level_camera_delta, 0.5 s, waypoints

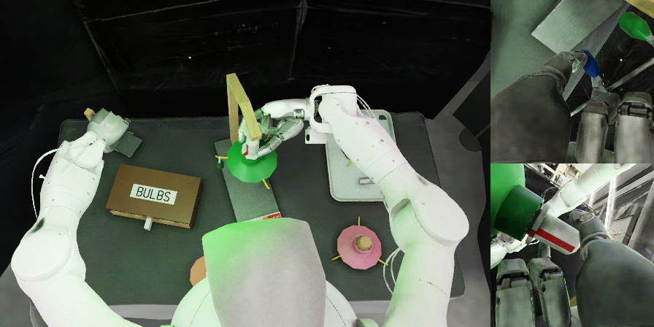R 20 843 411, -61 31 -73, 71 -20 -68, 46, tips -52 -67 200, -49 -123 200, -26 -78 97, -6 -80 91, 13 -86 81. L -376 1076 571, -21 88 42, 34 -34 88, 15, tips -42 85 192, -43 108 193, -25 79 97, -4 81 92, 15 86 82. Camera 1169, 0 92 40, 100 0 0

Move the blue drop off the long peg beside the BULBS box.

R500500500500500500502t500499500i500500500m500500500l500500500 L549500475500500500490t500500500m500500500l500500500
